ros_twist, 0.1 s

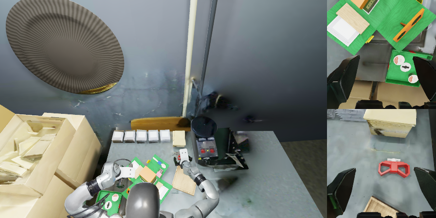R 388 -196 70, 73 9 -67, 10 -99 -3, 81. L 223 153 187, 1 -17 -99, -100 0 -1, 73. Camera -50 -46 1071, 66 -4 -75, -4 -100 1

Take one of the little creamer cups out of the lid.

right_twist: {linear: {x: 0.006, y: -0.011, z: -0.074}, angular: {x: 0.02, y: 0.05, z: -0.12}}
right_gripper: {position: 0.082}
left_twist: {linear: {x: -0.131, y: 0.141, z: -0.123}, angular: {x: -0.22, y: -0.07, z: 1.24}}
left_gripper: {position: 0.058}
